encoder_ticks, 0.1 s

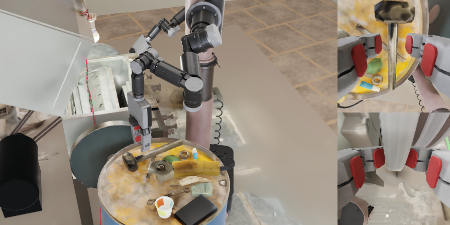R joints -96 69 -131 81 -14 -24 -143, 533 -336 -105, 62 24 -75, 36 -93 0, 27. L joints -62 -20 61 -126 -76 99 -63, 237 606 99, 0 -1 -100, 58 -81 0, 55. Torso joints 207. Base. Head 14 58. Camera -53 1996 1378, 9 -79 -61, -99 -12 0
958,2829,557,2965,1887,1770,420,27,1345,1824,2745,612,1185,3176,1330,55,207,0,0,2048,2209,2707

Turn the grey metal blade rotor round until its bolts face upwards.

962,2829,556,2958,1890,1776,419,24,1345,1824,2745,612,1185,3176,1330,55,207,0,0,2046,2207,2709
